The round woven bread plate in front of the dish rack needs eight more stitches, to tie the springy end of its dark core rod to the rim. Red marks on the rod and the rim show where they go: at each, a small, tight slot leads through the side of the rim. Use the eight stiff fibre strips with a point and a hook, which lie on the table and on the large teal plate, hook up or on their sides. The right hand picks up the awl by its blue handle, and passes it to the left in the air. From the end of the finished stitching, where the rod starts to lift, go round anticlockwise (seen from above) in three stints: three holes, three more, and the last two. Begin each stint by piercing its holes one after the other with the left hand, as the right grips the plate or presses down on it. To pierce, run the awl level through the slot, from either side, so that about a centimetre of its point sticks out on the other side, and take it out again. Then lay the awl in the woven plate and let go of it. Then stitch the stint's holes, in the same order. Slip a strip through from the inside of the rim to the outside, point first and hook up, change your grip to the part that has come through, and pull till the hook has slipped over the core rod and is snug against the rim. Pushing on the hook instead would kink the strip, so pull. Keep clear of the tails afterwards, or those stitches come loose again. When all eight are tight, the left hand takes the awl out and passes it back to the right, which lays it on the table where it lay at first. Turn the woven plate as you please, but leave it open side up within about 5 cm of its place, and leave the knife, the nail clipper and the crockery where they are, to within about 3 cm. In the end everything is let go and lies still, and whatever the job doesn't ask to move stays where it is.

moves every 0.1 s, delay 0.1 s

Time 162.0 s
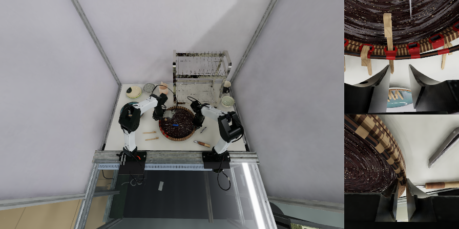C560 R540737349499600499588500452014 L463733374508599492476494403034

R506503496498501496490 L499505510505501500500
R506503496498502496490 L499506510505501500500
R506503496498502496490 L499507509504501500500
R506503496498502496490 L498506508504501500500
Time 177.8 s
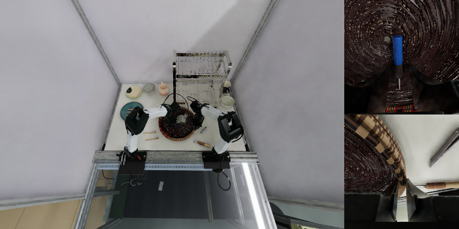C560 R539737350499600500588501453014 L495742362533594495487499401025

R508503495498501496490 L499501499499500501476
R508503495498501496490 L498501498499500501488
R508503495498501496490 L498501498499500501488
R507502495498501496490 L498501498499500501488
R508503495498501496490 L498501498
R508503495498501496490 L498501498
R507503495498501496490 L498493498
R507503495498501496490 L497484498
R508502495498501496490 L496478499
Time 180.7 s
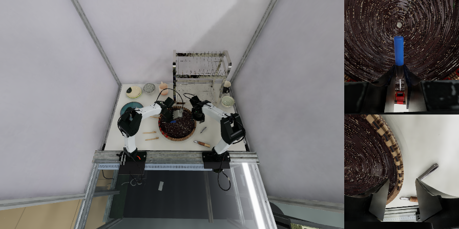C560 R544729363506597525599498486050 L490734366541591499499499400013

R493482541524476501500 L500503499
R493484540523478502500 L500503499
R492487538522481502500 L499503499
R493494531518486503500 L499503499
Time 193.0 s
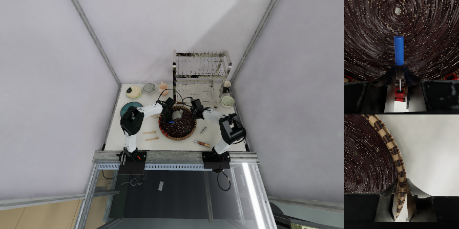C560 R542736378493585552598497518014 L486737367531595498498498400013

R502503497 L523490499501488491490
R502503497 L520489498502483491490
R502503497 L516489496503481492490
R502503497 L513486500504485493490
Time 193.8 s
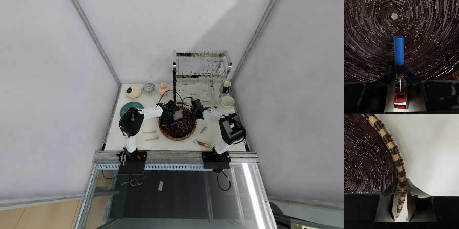C560 R542736378493585552598497518014 L488738362533594502520495402013

R502503497 L507485506506498495490
R502503497 L507486506505499496490
R502503497 L507487505505500496490
R502503497 L507487506505500496490
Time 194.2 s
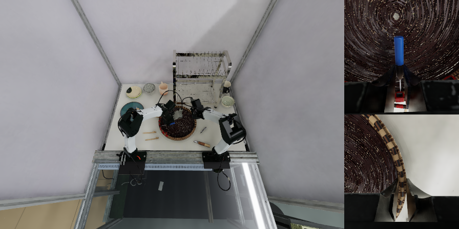C560 R542736378493585552598497518014 L488738362534594503521496402013

R502503497 L507487505505500496490
R502503497 L507488505504500496490
R502503497 L506491505503500496490
R502503497 L505496504502500497490
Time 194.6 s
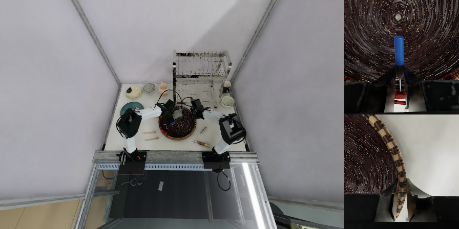C560 R542736378493585552598497518014 L488734363536593506522498402013

R502503497 L505500503
R502503497 L504501502
R502503497 L503501501
R502503497 L502502500
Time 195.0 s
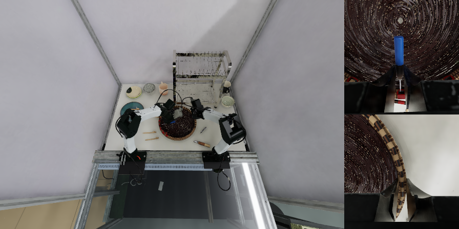C560 R542736378493585552598497518014 L489734364537593508522499402013

R502503497 L501502499
R502503497 L500502499
R502503497 L500502498
R502503497 L500502498
R502503497 L500502498
R502503497 L500502498
R502503497 L500502498
R502503497 L500502498
R502503497 L500502499
R502503497
R502503497
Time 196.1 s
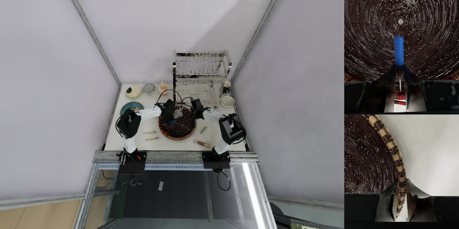C560 R542736378493585552598497518014 L489734364538592508522499402013

R502503497
R502503497 L499502498500500499490
R502503497 L497502497
R502503497 L495503497
R502503497 L496499499
R502503497 L498496502502500499490
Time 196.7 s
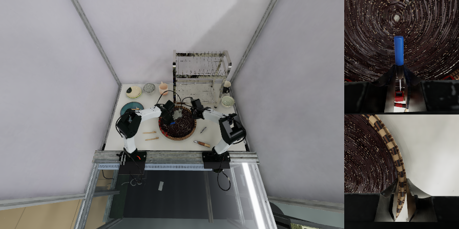C560 R542736378493585552598497518014 L488736362537593506521497402013

R502503497 L498495502
R502503497 L498494502
R502503497 L499494502
R502503497 L499493502
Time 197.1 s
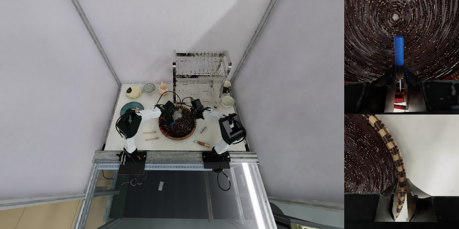C560 R542736378493585552598497518014 L488737362537593505521497402013

R502503497 L498493502
R502503497 L498492502
R502503497 L499492502
R502503497 L499493502
R502503497 L498494502
R502503497 L498496501
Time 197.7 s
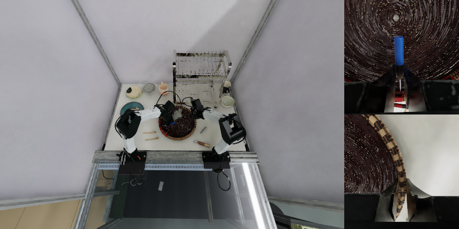C560 R542736378493585552598497518014 L488736362538592507521498402013

R502503497 L498499501
R502503497 L498501501
R502503497 L498501501
R502503497 L498501501
R502503497 L498501501
R502503497 L498501501
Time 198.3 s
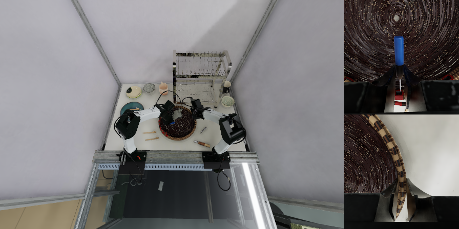C560 R542736378493585552598497518014 L488735362538592507521499402013

R502503497
R502503497
R502503497
R502503497
R502503497 L499501501500500502490
R502503497 L497501502499500503490
R502503497 L495501502499500503490
R502503497 L495501502499500503490
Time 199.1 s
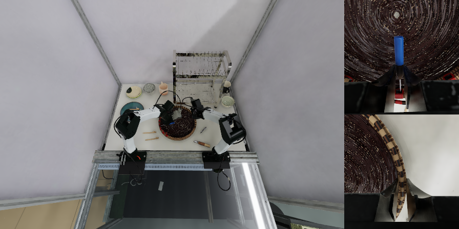C560 R542736378493585552598497518014 L487735362537593507521499402013

R502503497 L493502501499500504490
R502503497 L491503499498500505490
R502503497 L492503498498499504490
R502503497 L492503498498499504490
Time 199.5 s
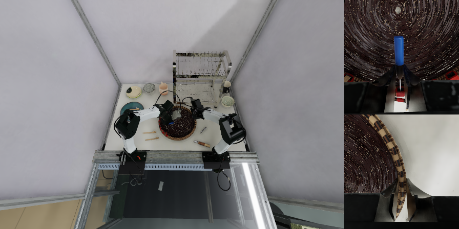C560 R542736378493585552598497518014 L485736362535594507521499402013

R502503497 L491503498498499505490
R502503497 L489504497498499506490
R502503497 L488504496497499506490
R502503497 L487504497497499506490
R502503497 L489503497497499505490
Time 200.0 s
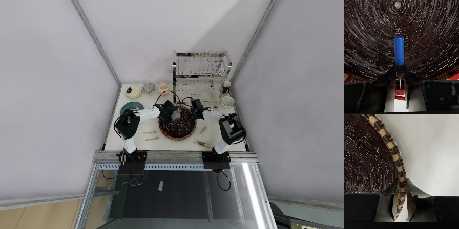C560 R542736378493585552598497518014 L483736362532594506521500402013

R502503497 L492503498498500504490
R502503497 L495502498498500503490
R502503497 L498502499
R502503497 L499502499
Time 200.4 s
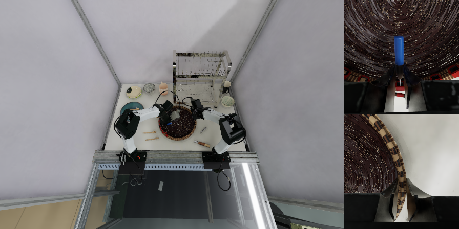C560 R542736378493585552598497518014 L481736362529595505521499402013

R502503497 L499502499
R502503496
R502503497
R502503497
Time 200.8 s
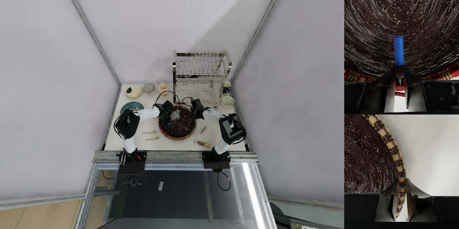C560 R542736378493585552598497518014 L481736362529596505521499402013

R502503497
R502503497
R502503497
R502503497
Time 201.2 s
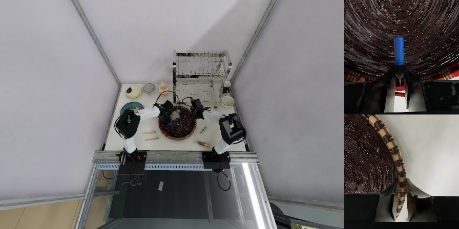C560 R542736378493585552598497518014 L481737362528596504521498402013

R502503497 L504500501501500498490
R502503497 L506500503501500497490
R502503497 L511499504502500495490
R502503497 L515498506502500493490
R502503497 L521497507503500491490
R502503497 L527495508503500489490
R502503497 L531494510504500487490
R502503496 L534492511504501486490
R502503496 L533493511504501487490
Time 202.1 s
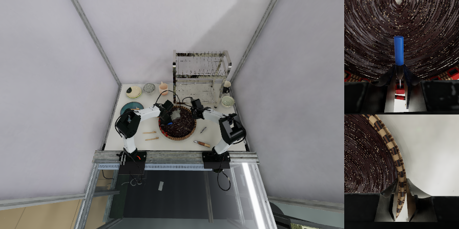C560 R542736378493585552598497518014 L484737363532595505522498403013

R502503497 L533493511504501489490
R502503496 L529493509504501491490
R502503496 L525493507504501493490
R502503496 L520493502503494493490
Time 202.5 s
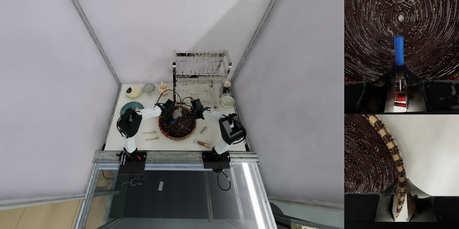C560 R542736378493585552598497518014 L489736365536593507522498402013

R502503496 L517493498503487494490
R502503496 L515493495503482494490
R502503496 L510493493503480496490
R502503496 L506493495503484496490
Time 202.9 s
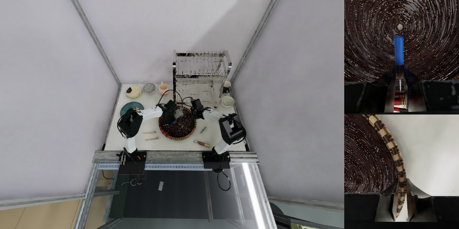C560 R542736378493585552598497518014 L492737363536593509533497406013

R502503496 L502490498505488496490
R502503496 L500488500506491496490
R502503496 L498489499505494496490
R502503496 L499489498505495496490
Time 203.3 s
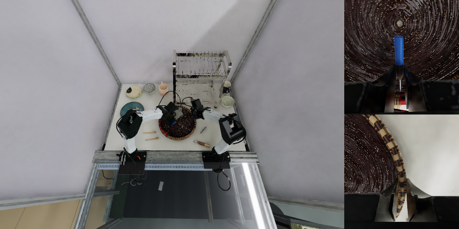C560 R542736378493585552598497518014 L490737361534593513542497409013

R502503496 L502490500505497496490
R502503496 L503491501505498496490
R502503496 L504491502505499496490
R502503496 L505491502505499496490
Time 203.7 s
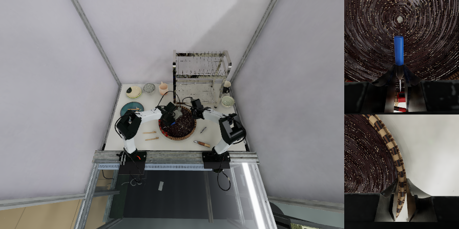C560 R542736378493585552598497518014 L490737360534593513544496410013

R502503496 L505491502505499496490
R502503496 L505491502505499497490
R502503496 L504493502504500497490
R502503496 L502498502
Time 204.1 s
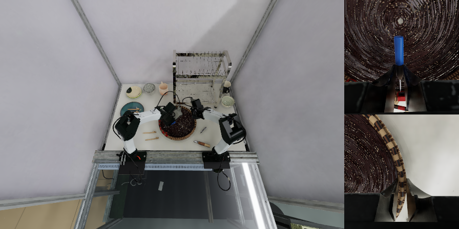C560 R542736378493585552598497518014 L491734361537591517544499410013

R502503496 L500501501
R502503496 L499502500
R502503496
R502503496 L499502500
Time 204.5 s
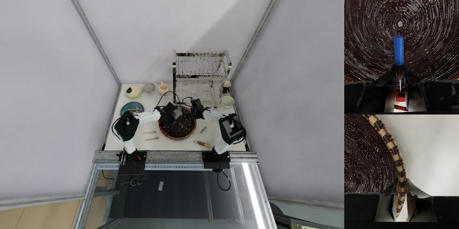C560 R542736378493585552598497518014 L491734361538591518544499410013

R502503496 L499502500
R502503496
R502503496 L500502499
R502503496
R502503496
R502503496
R502503496
R502503496
R502503496
R502503496
R502503496
R502503496
R502503496
R502503496 L498502498
R502503496 L496503497
R502503496 L495503496
R502503496 L494503496499500502490
R502503496 L496501497
R502503496 L496500498
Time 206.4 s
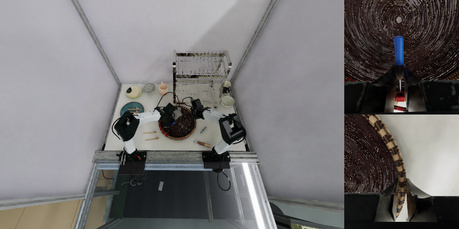C560 R542736378493585552598497518014 L490735360537592517544499410013

R502503496 L497500498
R502503496 L497499498
R502503496 L498498499
R502503496 L498497500
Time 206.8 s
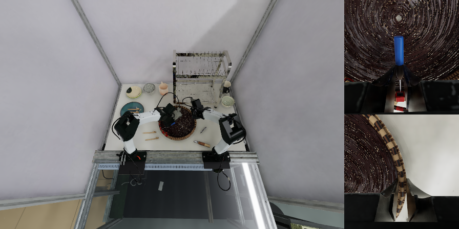C560 R542736378493585552598497518014 L489736359536592516544499410013

R502503496 L498497500
R502503496 L499497499
R502503496 L500497499
R502503496 L500497500
R502503496 L500497500
R502503496 L500497500
R502503496 L500497500
R502503496 L500498501
R502503496
R502503496
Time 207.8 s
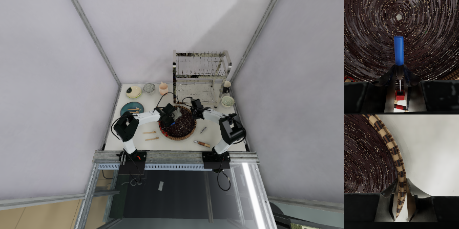C560 R542736378493585552598497518014 L489735359536592517544499410013

R502503496
R502503496 L499500499499500502490
R502503496 L497500499498500502490
R502503496 L495500498498500503490
R502503496 L495500499498500503490
R502503496 L495501498498501503490
R502503496 L493502496497501504490
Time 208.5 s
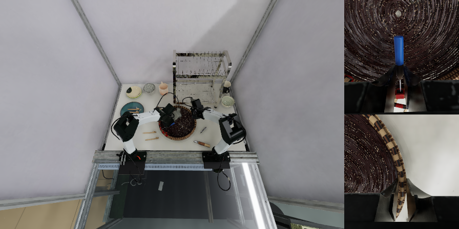C560 R542736378493585552598497518014 L488736358535592516544499410013

R502503496 L493502496497500504490
R502503496 L491502495497500505490
R502503496 L490502494497499505490
R502503496 L489502494496499505490
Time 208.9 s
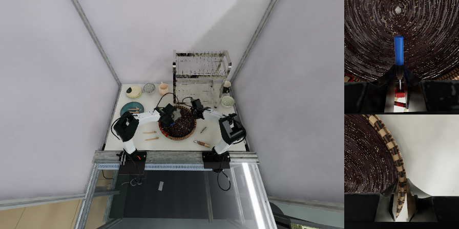C560 R542736378493585552598497518014 L487736358533593515543500410013

R502503496 L488503493496499506490
R502503496 L487503493496499506490
R502503496 L489502494496499505490
R502503496 L491501495497500504490
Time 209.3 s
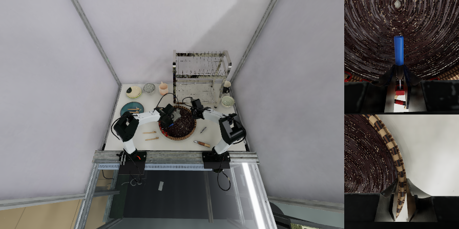C560 R542736378493585552598497518014 L485736357530594514543500410013

R502503496 L493501496497499503490
R502503496 L495501497497499502490
R502503496 L496500498
R502503496 L496500498
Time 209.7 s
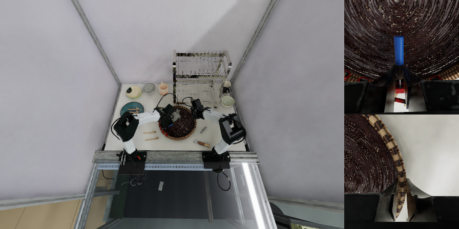C560 R542736378493585552598498518014 L484737357528595513543500410013

R502503496 L497500499
R502503496 L498500499
R502503496
R502503496
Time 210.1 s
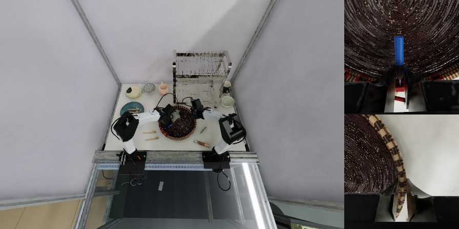C560 R542736378493585552598498518014 L483737356527595512543499410013

R502503496
R502503496 L502499501
R502503496 L503499501
R502503496 L503499502
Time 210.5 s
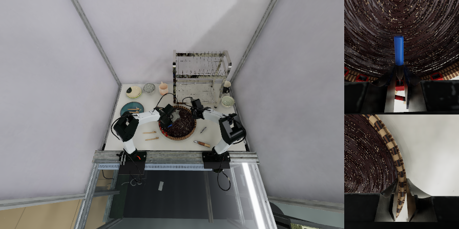C560 R542736378493585552598498518014 L482737356526596512544499410013

R502503496 L503500502
R502503496 L503500502
R502503496 L503500502
R502503496 L503501501
R502503496 L503501501
R502503496 L502501501
R502503496 L502501501
R502503496 L502501501
R502503496 L502501501
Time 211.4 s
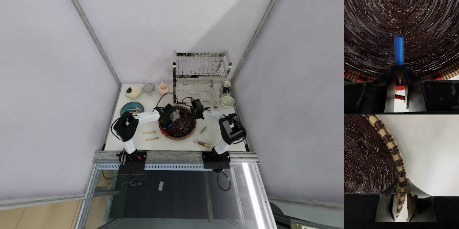C560 R542736378493585552598498518014 L483736356527596512544499410013

R502503496
R502503496
R502503496
R502503496
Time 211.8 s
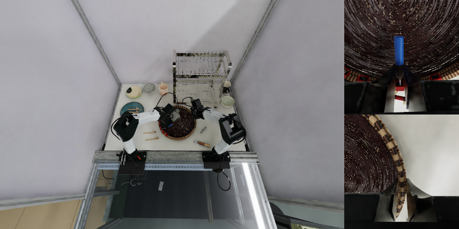C560 R542736378493585552598498518014 L483736356528595512544499410013

R502503496 L502501501501501500490
R502503496 L505501503502501498490
R502503496 L509499505503500497490
R502503496 L513498507504500495490
R502503496 L516497508504500494490
R502503496 L518496510505501493490
